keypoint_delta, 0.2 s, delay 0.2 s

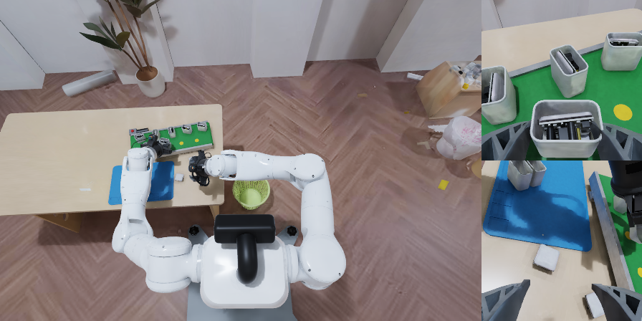R -226 1084 513, -67 71 24, -7 -38 92, 55. L -387 1140 681, 17 64 75, 98 0 -22, 47. Camera 1227, -1 89 46, 100 1 0

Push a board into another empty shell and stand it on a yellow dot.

R489519481469474515547528520 L494517506513502496484502502
